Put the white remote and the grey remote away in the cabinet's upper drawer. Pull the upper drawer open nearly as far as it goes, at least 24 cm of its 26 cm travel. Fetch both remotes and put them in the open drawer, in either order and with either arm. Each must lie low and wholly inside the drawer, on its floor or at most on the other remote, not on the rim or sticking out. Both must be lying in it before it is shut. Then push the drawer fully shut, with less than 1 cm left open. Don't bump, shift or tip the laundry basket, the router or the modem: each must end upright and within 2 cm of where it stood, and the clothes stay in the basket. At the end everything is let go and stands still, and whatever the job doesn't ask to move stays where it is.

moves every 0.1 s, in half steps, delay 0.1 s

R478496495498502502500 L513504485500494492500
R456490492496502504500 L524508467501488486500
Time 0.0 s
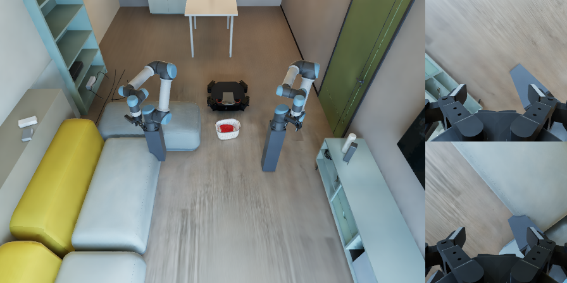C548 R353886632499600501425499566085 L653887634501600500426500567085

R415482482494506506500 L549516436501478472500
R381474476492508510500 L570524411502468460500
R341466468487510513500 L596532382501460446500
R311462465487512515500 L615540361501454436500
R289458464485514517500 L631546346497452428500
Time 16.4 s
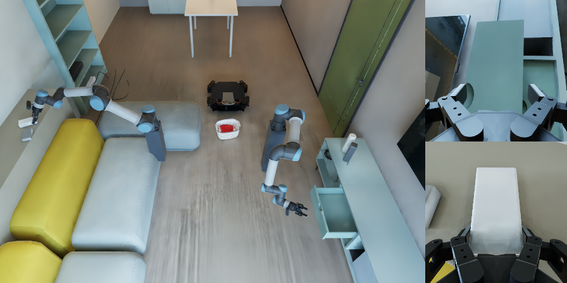C548 R113901672446579472455500589062 L698999523581481444515598489085

R500422500
R500414500
R500414500
R500432500
R500452498
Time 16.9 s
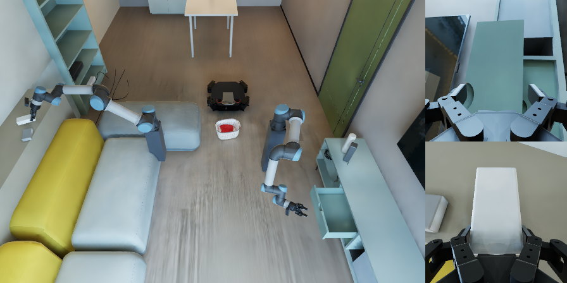C548 R113893672446580472455501589062 L698999523581481444515598489085

R500468498
R500478498
R500482498
R500486498
R500488498
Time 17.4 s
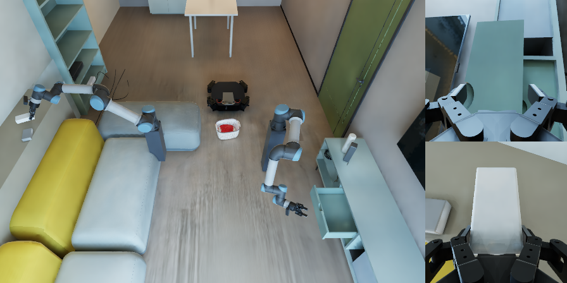C548 R113889672446579472455501589062 L698999523581481444515598489085

R500490498
R500494498
hold
hold
hold
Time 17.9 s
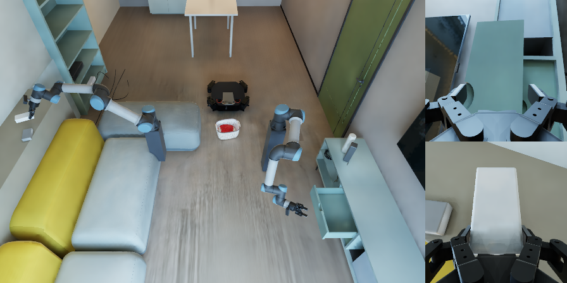C548 R113887672445579472455500589062 L698999523581481444515598489085

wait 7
R520500491500502502490 L494490496500494500500
R539494482498504504490 L488478493502490502500
R578486464498508506490 L477458487504482506500
R611476447496510508490 L465440480506476510500
R650470429495512512490 L447424475509468516500
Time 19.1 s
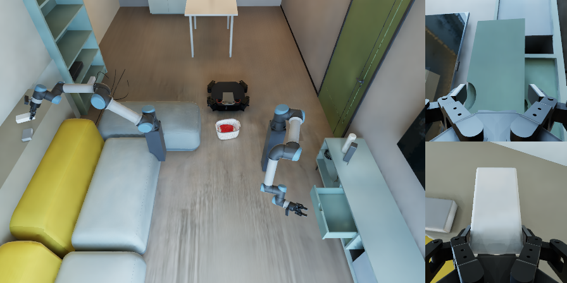C548 R117887669444578473456500590062 L697999523583483447515598491085

R676466416495514514490 L429412473513464523500
R697466405493510514490 L409406474519462531500
R707466398493506512490 L391404475522462537500
R711472394496498510490 L375406478526466543500
R713476390496492510490 L361412479528470547500
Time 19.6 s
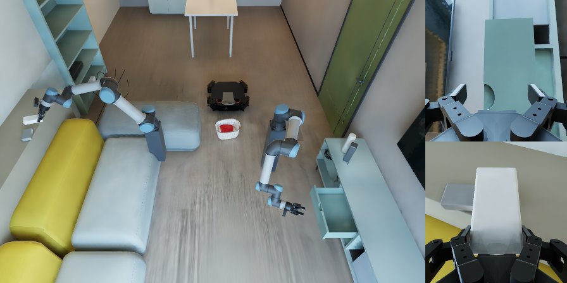C548 R142882657438574474461500592062 L686999519593497463504600501085

R712482386498484508490 L351418483530476551500
R712486382498478506490 L344426487530482551500
R710492380498470504490 L340430488530490553500
R710496376498466502490 L338434490530494553500
R708498376498462502490 L336436492530500551500
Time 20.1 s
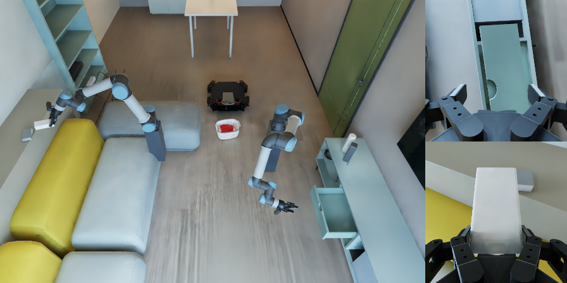C548 R174879639438571467454500589062 L664999517594525476478596515085

R708500374500458500490 L334438494528502551500
R708500374500458500490 L334438498528506549500
R708500374500456500490 L334438500526510549500
R708500374500456500490 L334438502526514549500
R708500374500456500490 L334436504524516549500
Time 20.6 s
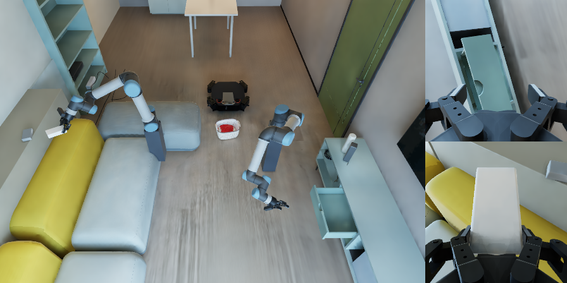C548 R205879620446571455436500577062 L640995517583552481455584530085

R710502374500456500490 L334434506524518547500
R710502374500456500490 L333432508522520547500
R712504378500454500490 L335430510520522545500
R714504382500454500490 L335428512520524545500
R718506388500452500490 L337426516518526543500
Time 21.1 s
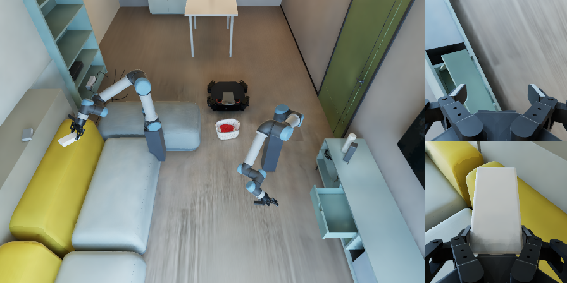C548 R236879601458571444420500560062 L616986519567572482440566544085

R719508394500452500490 L339424518518526543500
R723510400502450500490 L341420521516528541500
R727512407502448500490 L343418523516528541500
R730512415502446500490 L345414527514530541500
R732514421502446500490 L346412529514530541500
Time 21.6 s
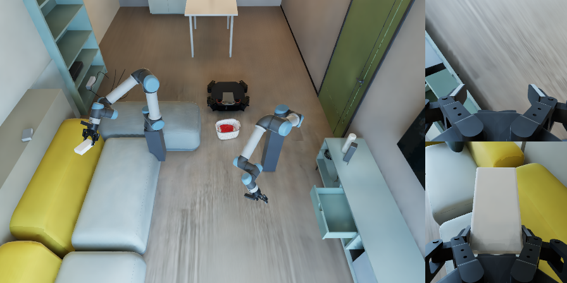C548 R269880585473571435408500538062 L592976522547586482434548559085

R734516431502444502490 L348408533512532541500
R735518437502444502490 L348406535512532539500
R739520445502442502490 L352402537510534539500
R741520451504440502490 L354400539510534539500
R742522461504440500490 L356398543508536538500
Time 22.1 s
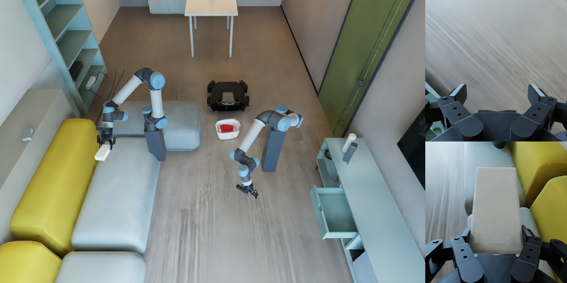C548 R304882574492572431401499510062 L570964527526595483437530572085

R742522469504438502490 L360396545508536536500
R743524477504438502490 L362394550508536536500
R743526485504436502490 L365392552506536536500
R743528493504436502490 L369388554506536536500
R744530500506436502490 L371386556504536536500
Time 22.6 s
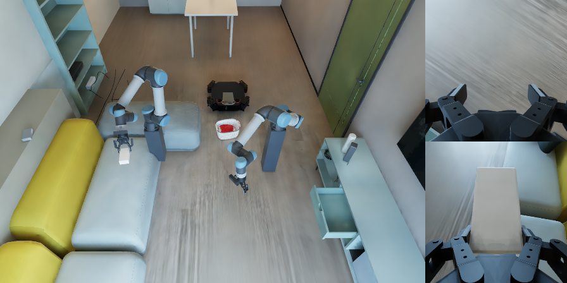C548 R341885569513573433402497478062 L549949535505599486447515584085

R744532508506436502490 L375382560504538536500
R744534513506434502490 L377380562502538536500
R742534515506434502490 L381378564502538536500
R741534517506434502490 L385376567502538534500
R741534519506434502490 L389374571500538534500
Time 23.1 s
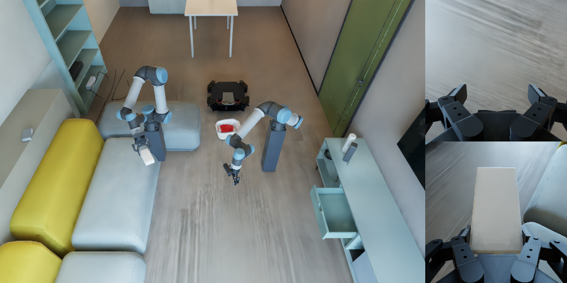C548 R377889570533575443415497447062 L531933544484598489463504593085

R741532519506434502490 L392372573500538534500
R741532521506434502490 L396372575498538534500
R741532521504434502490 L400370577498538534500
R741534521504434504490 L404368582498538536500
R741534521504434504490 L408366584498540536500
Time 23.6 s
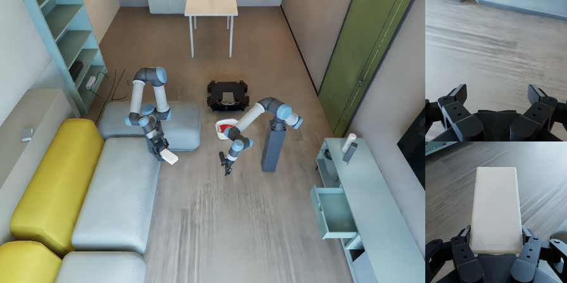C548 R413894572549577459438498421062 L515916555466594495482499598085

R741534521506434504490 L414368584496538534500
R741534521506432502490 L420370582496538532500
R729532521506436502490 L432382577497534530500
R715532520506440502490 L441392569497530528500
R681528517504450502490 L453408558497524522500
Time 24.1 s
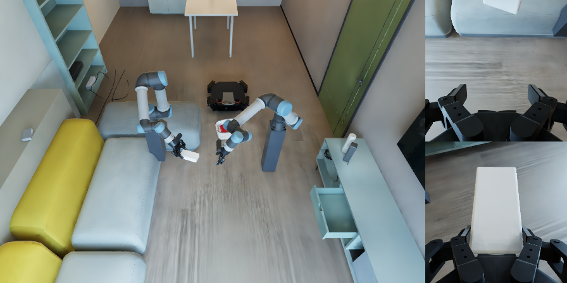C548 R449898575558579480468499405062 L503898567451587502501498600085

R651524515504458502490 L462422548497520520500
R604518511502472502490 L474444533497514514500
R564512507502482500490 L483460521498508510500
R536508504502490500490 L491474512498506506500
R518506501 L496482506
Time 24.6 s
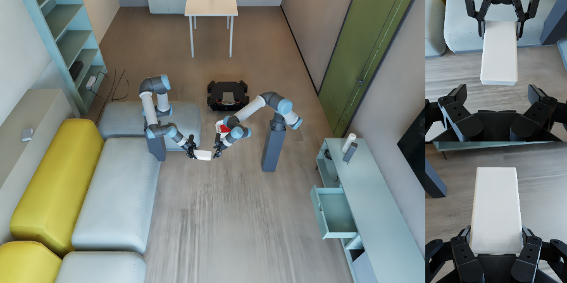C548 R469901577560579493487500401062 L498889574444583507511499599085

R508504498 L498488504
R504504498 L498490502
R502504498 L498490502
L498492500
L500496500
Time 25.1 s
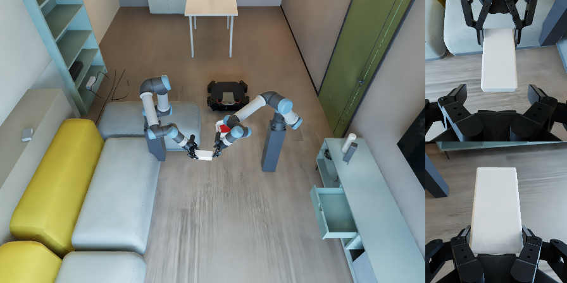C548 R471901577561579494489501401062 L497887574443582507512500599085

hold
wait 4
L490520502
L480538505
L464564508502498500500
L453588512504498498500
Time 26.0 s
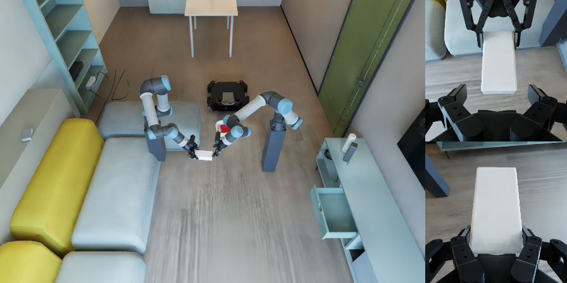C548 R471902577561579494489501401062 L496887574443582507512500599085

L451592512
L453590510
L466568506
L478550505
L488534503
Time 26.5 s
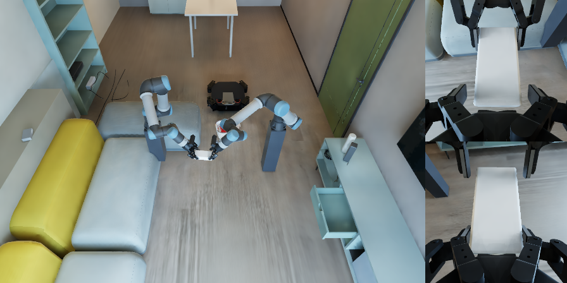C548 R471902577561579494489501401062 L490897576443582507512499599085

L494524502
L496520502
L498516500
L500514500
L500510500
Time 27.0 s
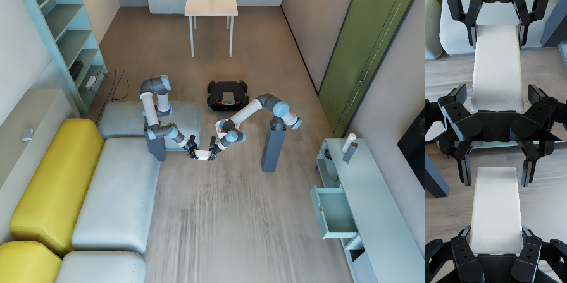C548 R471902577561579494489501401062 L489900576443582507511499599085

L500506500
hold
hold
hold
hold
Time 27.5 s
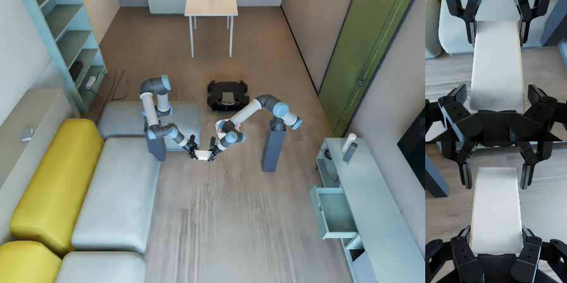C548 R471902577561579494489501401062 L489902576443582508511498599085

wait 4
L500498500500500500460
L500498500500500500460
L500498500500500500460
hold
L500498500500500500460
